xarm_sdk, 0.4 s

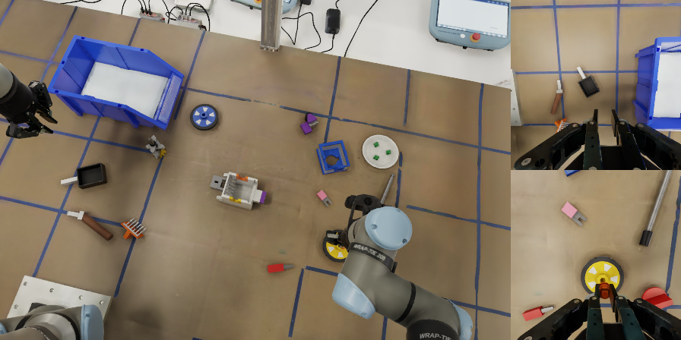R 388 -334 81, 0 0 -100, 2 -100 0, 18. L 480 419 270, 1 0 -100, 100 -1 1, 23. Camera 256 -122 972, 30 7 -95, 22 -98 0
right.set_servo_cartesian([388.3, -334.1, 81.4, 179.9, -0.2, 1.2])
right.set_gripper_position(172)
left.set_servo_cartesian([480.4, 419.1, 269.6, 179.7, -0.1, 89.6])
left.set_gripper_position(218)

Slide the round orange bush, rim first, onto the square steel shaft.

right.set_servo_cartesian([426.2, -314.4, 94.4, 179.8, 0.1, 2.2])
right.set_gripper_position(2)
left.set_servo_cartesian([480.4, 419.3, 269.6, 179.7, -0.1, 89.6])
